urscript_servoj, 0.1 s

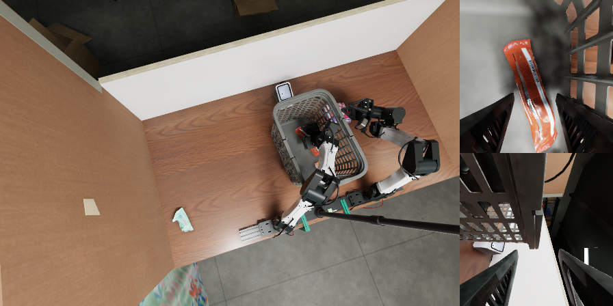R joints -12 108 57 76 -77 -66, 431 -184 276, 42 90 8, -2 -8 100, 57. L joints -42 124 95 -42 -11 -43, 377 -57 58, 36 -8 -93, 1 -100 9, 64. Camera 183 463 1190, 21 -7 -97, -29 -96 0
servoj([-0.2055, 1.8897, 0.9867, 1.3217, -1.3438, -1.1478]) # right
rq_move(100) # right
servoj([-0.7314, 2.1722, 1.6506, -0.7303, -0.1845, -0.7475]) # left
rq_move(81) # left

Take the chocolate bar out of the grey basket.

rq_move(97) # right
servoj([-0.7277, 2.1849, 1.6220, -0.7053, -0.1569, -0.7228]) # left
rq_move(113) # left
